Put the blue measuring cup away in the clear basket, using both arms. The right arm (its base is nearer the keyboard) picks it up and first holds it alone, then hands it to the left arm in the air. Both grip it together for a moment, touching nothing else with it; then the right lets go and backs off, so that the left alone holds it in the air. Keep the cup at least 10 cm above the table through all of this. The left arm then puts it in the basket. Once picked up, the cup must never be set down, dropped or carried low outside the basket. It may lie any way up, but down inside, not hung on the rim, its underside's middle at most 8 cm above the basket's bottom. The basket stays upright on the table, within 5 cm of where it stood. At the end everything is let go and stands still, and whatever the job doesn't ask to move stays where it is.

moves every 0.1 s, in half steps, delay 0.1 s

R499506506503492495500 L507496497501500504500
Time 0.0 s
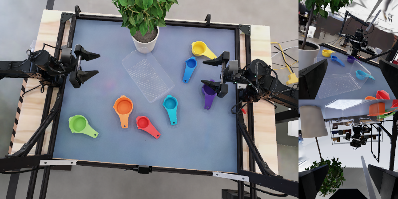C577 R557700323401504516483492402080 L455694329599492508505467406080

R499512514508484489500 L516492493502500511500
R499518524516468479500 L531482486502500519500
R498526532520456471500 L542478482503498527500
R498530538523450468500 L553470478506498534494
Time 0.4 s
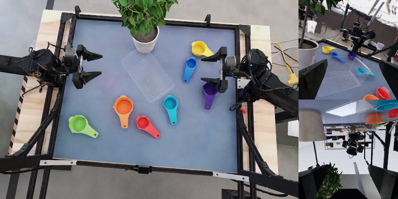C577 R557703328401517498502502400080 L460691327600504508509470405080

R498534540525450468500 L560466475507498538494
R498538540523450466495 L564466474506498542494
R498538538525448466495 L564468474506498542500
R498538538527448467500 L562470474506500542500
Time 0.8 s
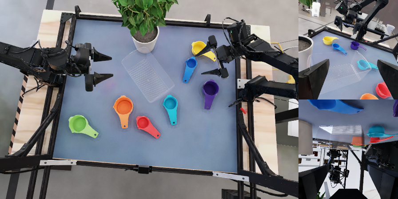C577 R557711336415542469538511408075 L472686322594534510517479404073

R498542538523448464500 L562466474506500542500
R497546534523450464500 L562466474506498542495
R498548532525450466500 L562466474506498542495
R497552526523450466500 L560468473506498540495
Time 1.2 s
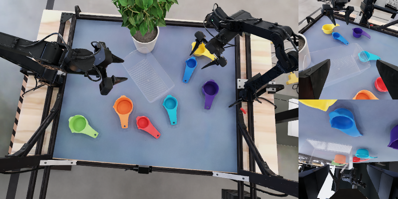C577 R556721343443567452571511430075 L485680316580559512523490403069

R498552522523450464500 L558470475507500538500
R498550508521454467500 L547474479506500532500
R498546500520458471500 L540478482505500527500
R499532496514470480495 L527484487502498519500
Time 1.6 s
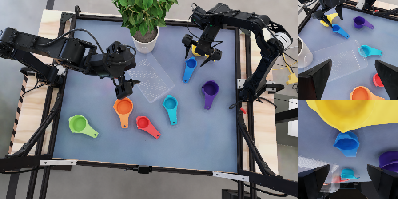C577 R556731345476583450591501459075 L495675312564576516525500403067

R499518494509480485495 L518490491502498513500
R499508496503492495500 L509496496
L504498501
hold
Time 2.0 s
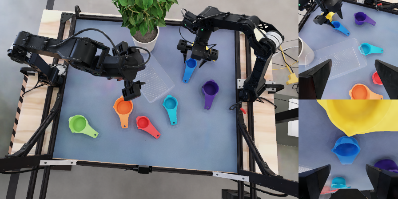C577 R556734344485586451594498467070 L497674311559579517525502403067

hold
hold
R496514491
R489528482
R489540473
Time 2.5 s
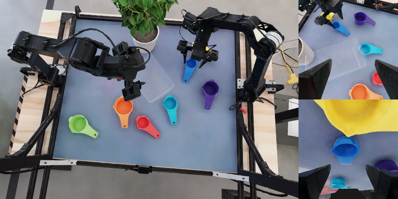C577 R555736342486586451594497467070 L497674311559579517525502403067

R487542473
R492534478500500498485
R494524487500500500485
R499510496500502500460
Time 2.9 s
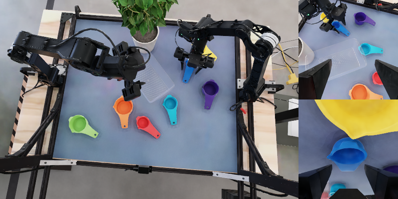C577 R553743338486586451594497467057 L497674311559579517525502403067

R500504498500500500460
R500500500500500500460
R500500500500500500461
R500500500500500500461
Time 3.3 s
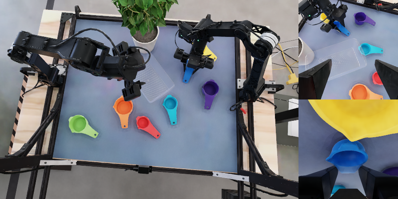C577 R553743338485586451594497467039 L497674311559579517525502403067

R500500500500500500461
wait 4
R500480500
R498460498
R493424496498514502490
R489398492495526505490
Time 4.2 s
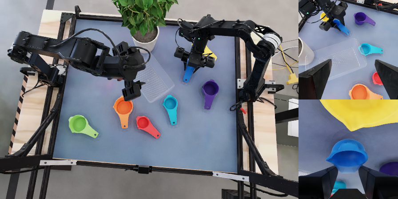C577 R553736338484586452594498465039 L497674311559579517525502403067

R478386486494544509490 L504504501
R471390480492554509490 L510510502
R455396471490558508490 L520522504
R444402462490558510490 L527532509
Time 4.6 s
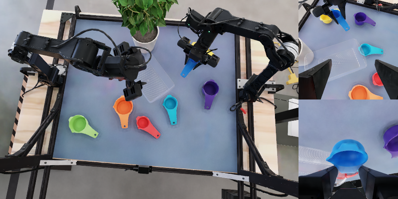C577 R547714334464583457576499435039 L499676311559579517526501403067

R432418452492558511490 L533540511
R425430446492560511490 L536542511
R425450446492554509490 L533538511
R427462447490550508490 L525530509
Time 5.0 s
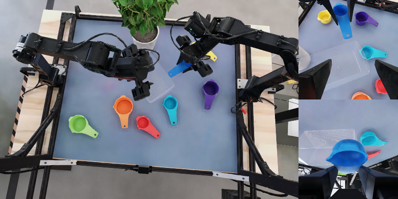C577 R532700324444578473543499410039 L506684313559579517526501403067

R447476461495536507490 L515522505
R464486475497524505490 L512514502
R485494491500510502490 L506506501
R495498495
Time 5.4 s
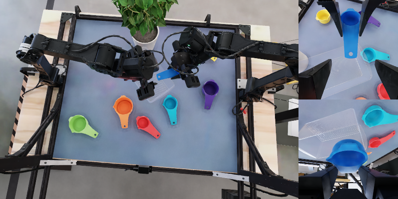C577 R524697319438576482526499403039 L508687314559579517526501403067

hold
hold
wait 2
L511516506
L522530511501500496500
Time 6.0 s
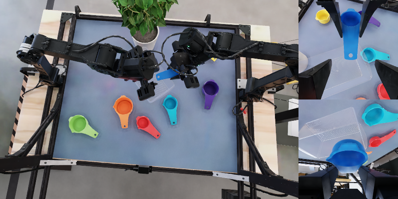C577 R524697319438576482526499403039 L509688314559579517526501403067

L535546511
L540552512501500496500
L531540510500500498481
L519526506500500500481
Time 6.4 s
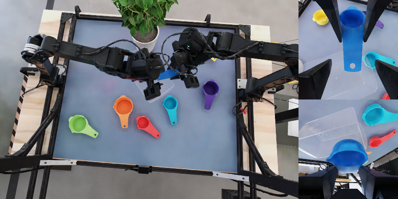C577 R524697319438576482526499403039 L516697317561577517526501403060

L508512502500500502460
L504504499500502500460
L502500500500502500462
L500502500500500500471
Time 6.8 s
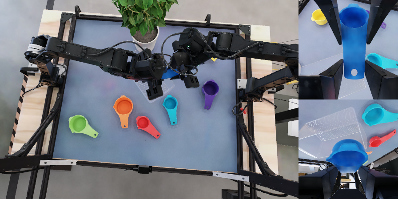C577 R524697319438577483526499403039 L517699317561578517526501403030

L500498498500500500471
L498500498500500500471
hold
hold
hold
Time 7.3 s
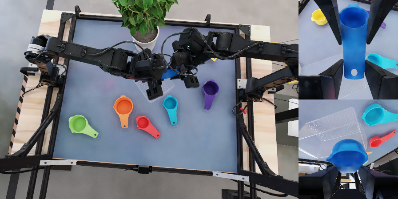C577 R524697319438577483526499403039 L517699317561578517525501403030

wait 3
R502502500500500500519
R500498500500500500519
R500500500500500500517
hold
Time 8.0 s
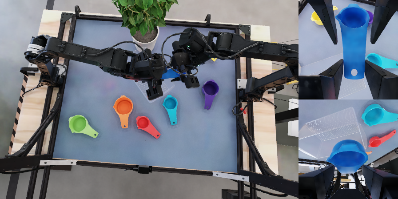C577 R524697319438576482526499404056 L517698317561578517525501403030

hold
hold
hold
R512488502500500500511
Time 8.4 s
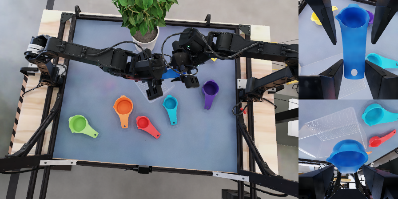C577 R524697319438576482526499404056 L517698317561578517525501403030

R524476505500500500511
R555454509500500500506
R580440510
R590444508
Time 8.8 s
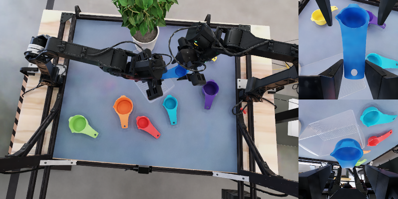C577 R534689320438577482526499403067 L517698317561578517525501403030

R587454505
R563470502
R543482500
R519492498
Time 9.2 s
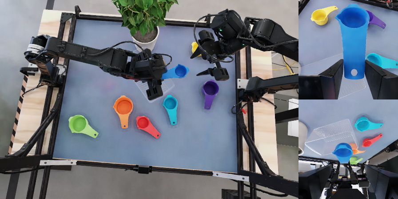C577 R547681321438576482526499404067 L517698317561578517525501403030

R506498499
hold
hold
hold
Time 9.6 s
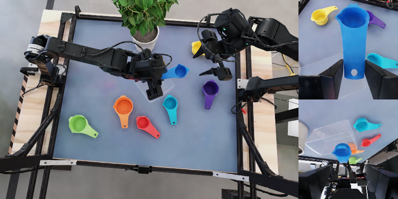C577 R548681321438576482527499404067 L517698317561578517525501403030

hold
L493498507505510505490
L486496509508518510490
L470494518515534519490
L458492524520548524490
L452496527523556529490
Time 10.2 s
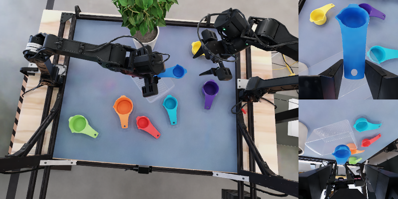C577 R548681321438576482527499404067 L511697321554583512503512401030

L449500529525558529490
L455514530525556529490
L460528527522556531490
L473542523524556531490
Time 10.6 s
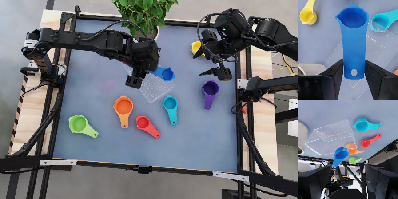C577 R548681321438576482527499404067 L502699327540591507461524411030

L482552517524558531490
L491568513521552527490
L495578513518544522490
L502586511510524512490
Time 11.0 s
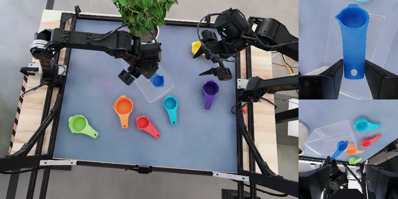C577 R548681321438576482527499404067 L500712330524597509428524435030

L507586505503510505490
L507572504
L505560503
L505538503
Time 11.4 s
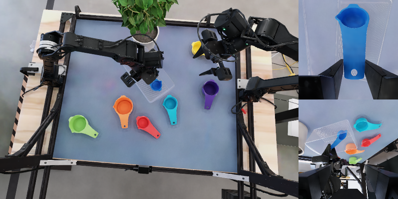C577 R548681321438576482527499404067 L500727331523597510425524438030

L504528501
L502514500
L500506498
L498504498
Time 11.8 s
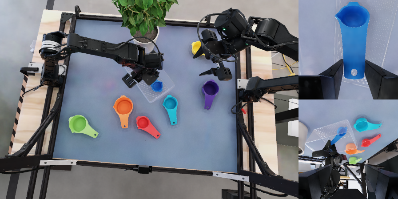C577 R548681321438576482527499404067 L501730332523597510426524438030

L498504498
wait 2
L498502500500500500514
L498502500500500500514
L500500500500500500512
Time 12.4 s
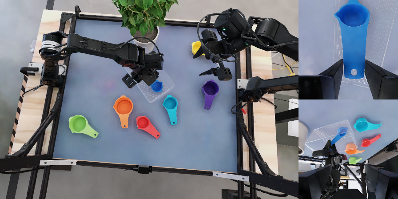C577 R548681321438576482527499404067 L501731331523597510425524438041

hold
L502496498
hold
hold
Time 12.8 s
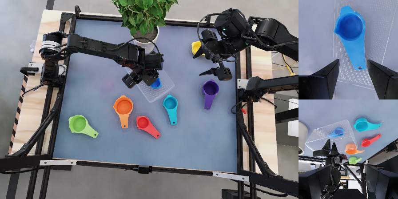C577 R548681321438576482527499404067 L501730331523597510425524438042

L496484501
L492472498
L483440493
L476416487
L471412484
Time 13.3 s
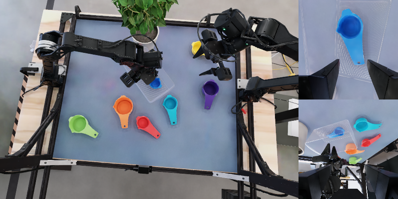C577 R548681321438576482527499404067 L498720330523597509425524438042

L469422484
L478446487
L485464491
L493486496
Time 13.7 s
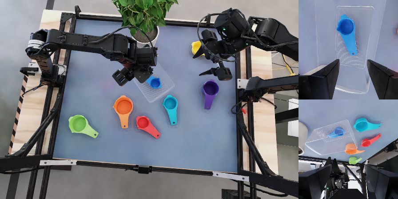C577 R548681321438576482527499404067 L494708327523597509425524439042

L498494500
hold
hold
hold
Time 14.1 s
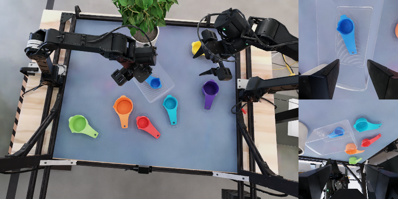C577 R548681321438576482527499404067 L493707327523597509425524438042

hold
hold
hold
hold
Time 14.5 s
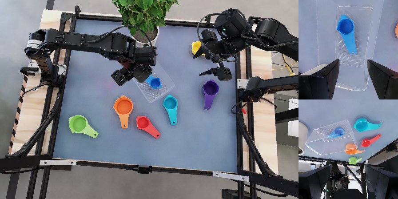C577 R548681321438576482527499404067 L493707327523597509425524438042

hold
hold
hold
hold
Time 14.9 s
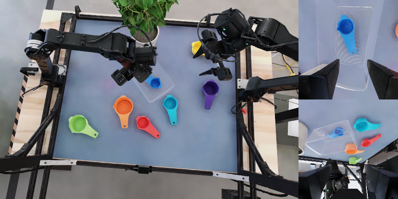C577 R548681321438576482527499404067 L493707327523597509425524438042

hold
hold
hold
hold
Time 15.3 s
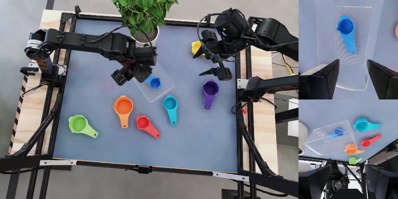C577 R548681321438576482527499404067 L493707327523597509425524438042

done
